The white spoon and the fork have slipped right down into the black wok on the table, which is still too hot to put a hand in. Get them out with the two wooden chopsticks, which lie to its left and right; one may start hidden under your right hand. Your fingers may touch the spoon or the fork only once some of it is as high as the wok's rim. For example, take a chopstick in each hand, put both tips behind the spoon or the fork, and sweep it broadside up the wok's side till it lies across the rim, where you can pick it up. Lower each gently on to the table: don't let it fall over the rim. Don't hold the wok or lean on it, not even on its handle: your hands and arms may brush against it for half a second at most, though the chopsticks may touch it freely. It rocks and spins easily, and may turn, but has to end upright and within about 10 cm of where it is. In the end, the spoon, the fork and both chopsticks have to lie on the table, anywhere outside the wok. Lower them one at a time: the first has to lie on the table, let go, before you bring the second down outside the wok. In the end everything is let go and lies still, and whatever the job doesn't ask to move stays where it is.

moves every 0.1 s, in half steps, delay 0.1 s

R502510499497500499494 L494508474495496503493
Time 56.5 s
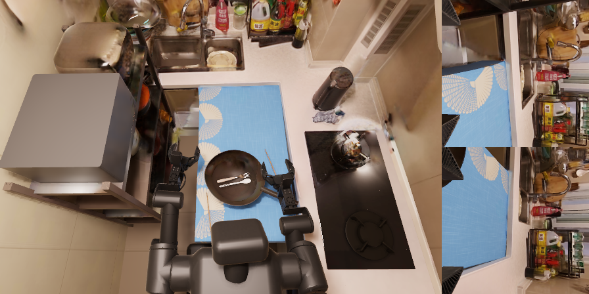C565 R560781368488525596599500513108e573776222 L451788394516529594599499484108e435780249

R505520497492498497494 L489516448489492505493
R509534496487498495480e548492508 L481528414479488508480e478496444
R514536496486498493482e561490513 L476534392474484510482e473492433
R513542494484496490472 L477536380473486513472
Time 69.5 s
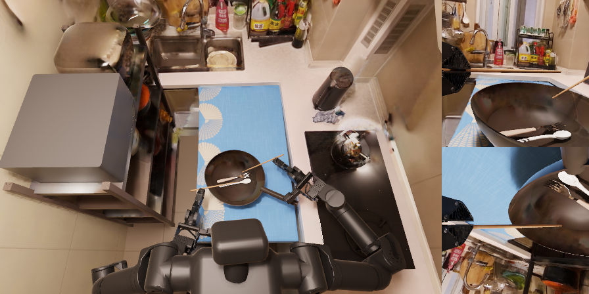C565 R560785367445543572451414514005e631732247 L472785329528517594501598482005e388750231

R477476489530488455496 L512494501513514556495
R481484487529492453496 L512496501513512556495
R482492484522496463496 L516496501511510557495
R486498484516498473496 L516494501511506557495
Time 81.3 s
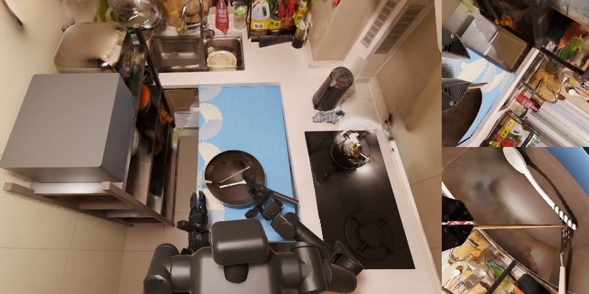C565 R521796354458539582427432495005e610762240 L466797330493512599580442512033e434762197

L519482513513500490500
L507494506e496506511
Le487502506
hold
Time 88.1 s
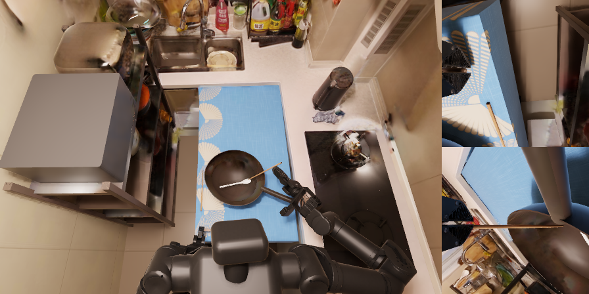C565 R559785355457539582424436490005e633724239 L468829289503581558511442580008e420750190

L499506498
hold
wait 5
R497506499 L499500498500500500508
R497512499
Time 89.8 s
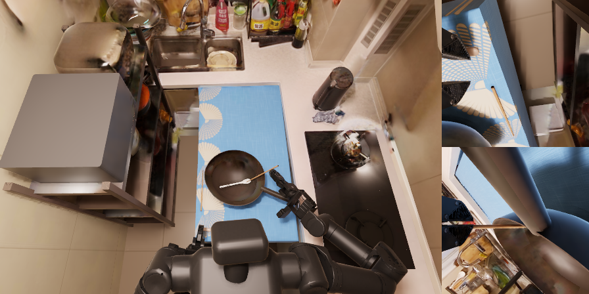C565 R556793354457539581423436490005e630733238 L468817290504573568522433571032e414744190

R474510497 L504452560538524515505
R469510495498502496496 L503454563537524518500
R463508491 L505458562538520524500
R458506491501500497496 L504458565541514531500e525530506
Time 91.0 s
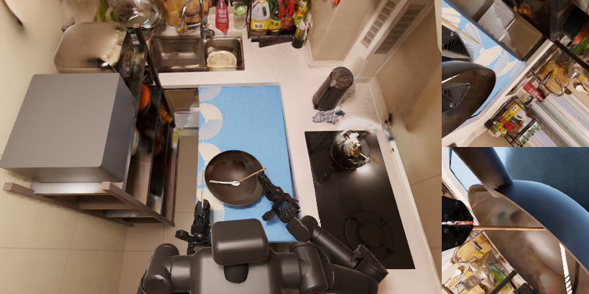C565 R540796351460539583421439491005e623747236 L471797319504516599574433508037e420758198

R496504495 L501494502
R496504495 L501494502
R496504497 L501494502
R496504497 L501494502
R496504497 L501494502
R496504495 L501494502
R496504495 L501494502
R496504497 L501496502
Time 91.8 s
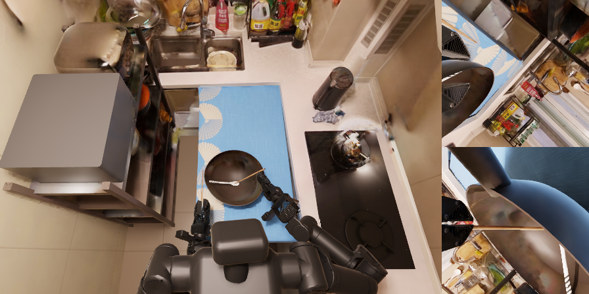C565 R540796351460539583421439491005e622747236 L471797319504515599574433508037e421758198

R496504497
R496504497
R498504496
R498504496
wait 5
R494502496499502503496 L499500503
R489502496 L499500507
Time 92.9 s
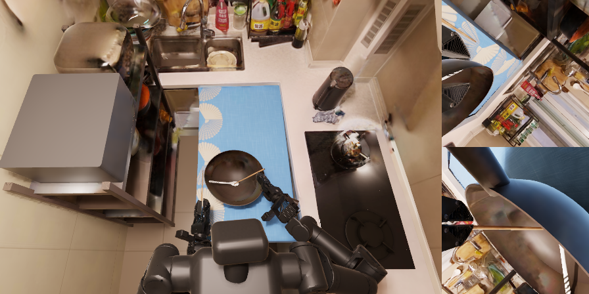C565 R539796351460539583421439491005e622748236 L471797319504515599574433508037e421759198

R480500496500506504496 L497500512501498497500
R476498496500510504496 L497502517503498496500
R472498491500510504496 L495502518504498498500
R470496488501510506496 L493502519504496498500
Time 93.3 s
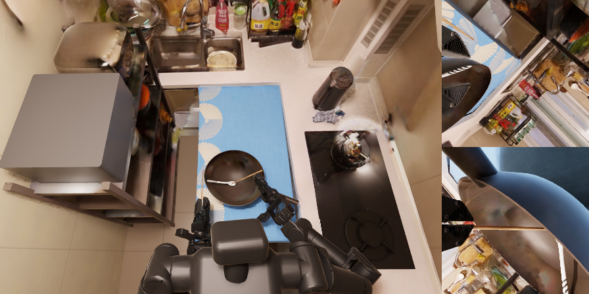C565 R536797350464539585422437496005e618752234 L471797321503514599572431507037e422760199

R468494489499510507496 L491502519505496497500
R469494490500508509496 L492502521
R470494492500504509496 L492504521504498498500
R471494496501504506496 L494502520504496498500
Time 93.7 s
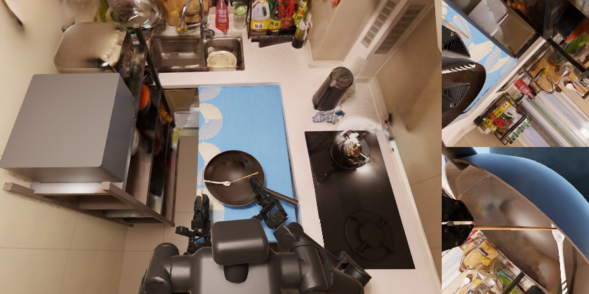C565 R529796347467538586425433501005e612759231 L470797326502510599571430506037e424763202

R473490499501502506496 L493504519504496498500
R471490500501500506496 L493502519504496498500
R474488501501500506496 L493502519504496498500
R474486501501500506496 L493502519
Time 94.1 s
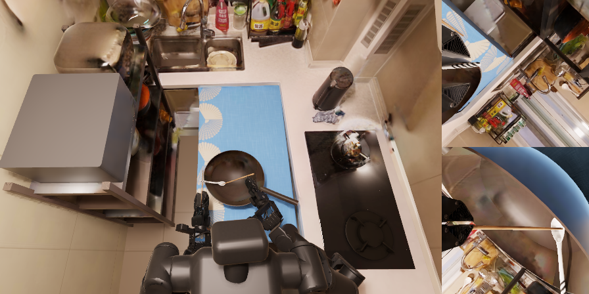C565 R524796346467537587428431502005e608762230 L470797329499508600569428506037e426765204

R479486503 L493502512502498499500
R485486505503502505496 L495502509
R492488506 L497504504
R499490507 L496502502
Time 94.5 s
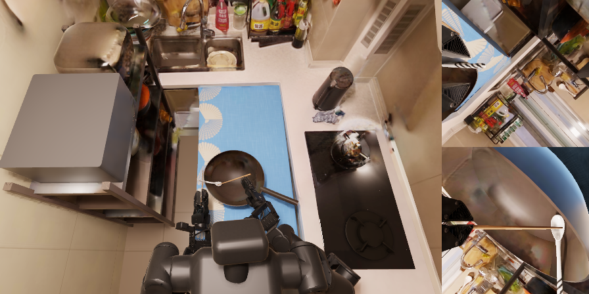C565 R520795346466537587430429503005e606764230 L469797331499506600569428506037e427766205

R503492505 L498502501
R503492505 L498502501
R503494505
R503494505
R503494505
R503494505
R503494505
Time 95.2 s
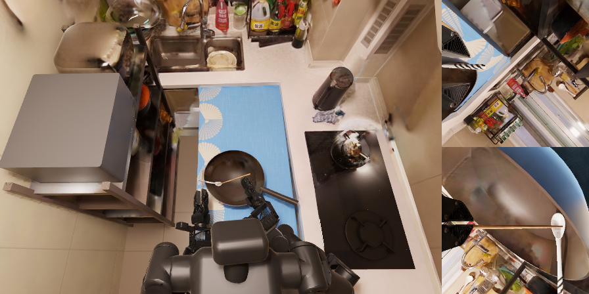C565 R520794346466536587430429502005e605764230 L469797331498506600569428506037e427766205

R503494505
R502496504
hold
hold
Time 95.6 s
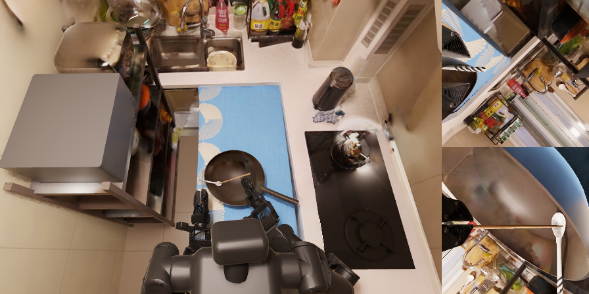C565 R521794346466536587430428502005e605764230 L469797331498507600569428506037e427766205

hold
L496502511504504498500
L493504523506508499500
L490502540507510501500
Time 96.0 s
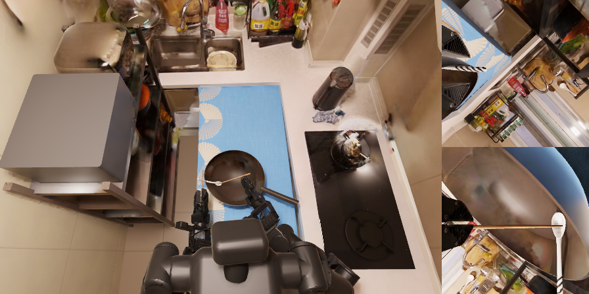C565 R521794346466536587430428502005e605764230 L469798332500506600568427504037e426767206

L491500551506512499500
L494498554506510499496
L497498550505506502500
L503498539
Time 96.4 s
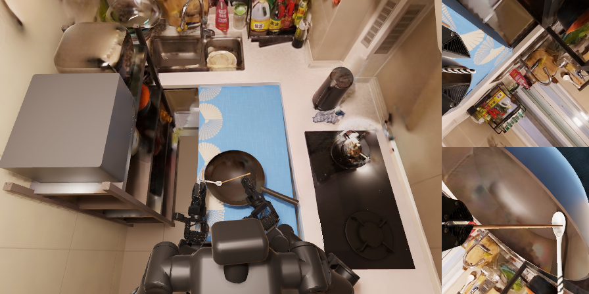C565 R521794346466536587430428502005e605764230 L467798343507502600568427496035e422770214

L501498530
L501498517500500500466
L499500507500500500466
L501498502501500497476
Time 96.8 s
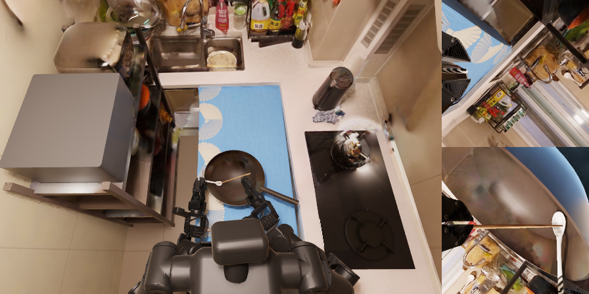C565 R521794346466536587430428502005e605764230 L467798347508501600569427496007e423771217

L500498500502500499494
R512490501 L500496500500500500494
R522480501 L497492499500500500494
R534470502 L492476497
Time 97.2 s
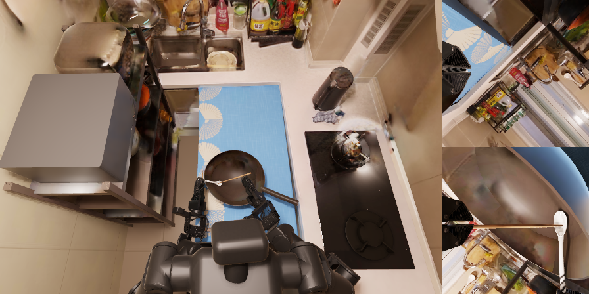C565 R522792347466535587431428502005e607763230 L467798347508501600568427496007e422771217

R540468501 L488466497
R533474500 L486460498
R522486499 L488464497
R509498496 L492478497
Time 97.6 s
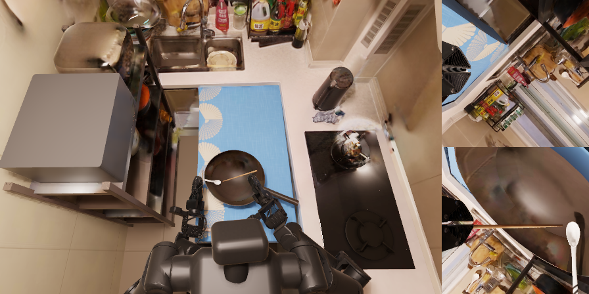C565 R528786347466535587431428502005e612758231 L465792347508501600568427496007e419769216

R504500498 L499492498
hold
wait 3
R511506506494506507496 L506500484494502487494
R523508516491512518496 L511498468489502476494
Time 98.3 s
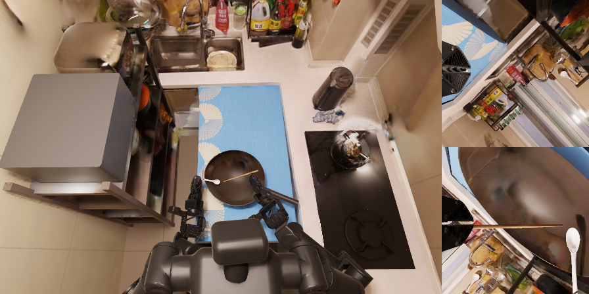C565 R529786348466536587432427504005e612758230 L464790346508503600566425497007e417767214

R539512530483524530496 L521498446483504464494
R548516537479530539496 L526496433478506453494
R554514543477532544496 L529496425475506448494
R557514546477534544496 L530494422474506446494
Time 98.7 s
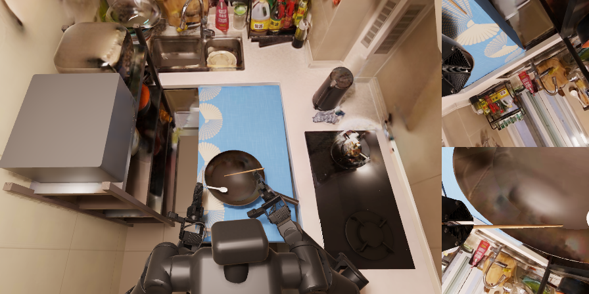C565 R538789354472541587456414527005e608761229 L469790334514514598539408508007e413761208

R558512548478536543496 L529502420471504447494
R555514547478534543496 L525506422471504452494
R555516547477534546496 L521534426466500465494
R555516547479536545496 L515560429458496478494e504466463
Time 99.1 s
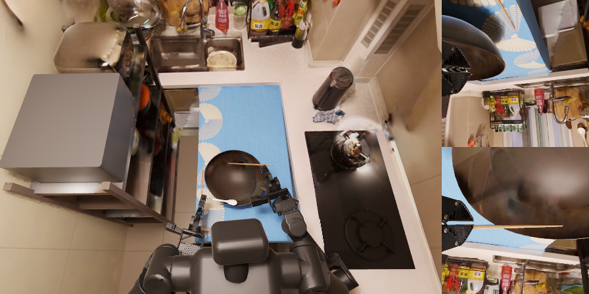C565 R549793363478549585494413548005e600768230 L474793319523529593508404528007e409752200

R550520545478536543496 L508582437451492490494e527486463
R545524543477534544496 L500588445447490501494
R538536539470532539496 L496578460445490506494
R533550533463528533496 L494566469443490507494
